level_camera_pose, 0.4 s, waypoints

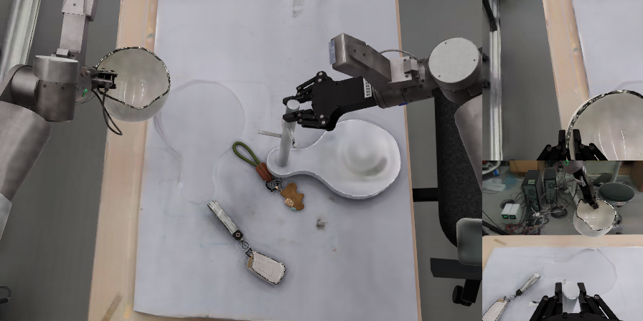R 78 929 425, -86 51 0, 1 2 100, 20. L -249 1030 537, 7 85 52, 99 1 -15, 9. Camera 1183, 0 94 34, 100 0 0
R520732356414551500501502600020 L438757384507585552599501485009

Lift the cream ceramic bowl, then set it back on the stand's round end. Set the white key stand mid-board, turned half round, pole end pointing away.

R519723360414550511512500599000 L438757384507585552599501485000
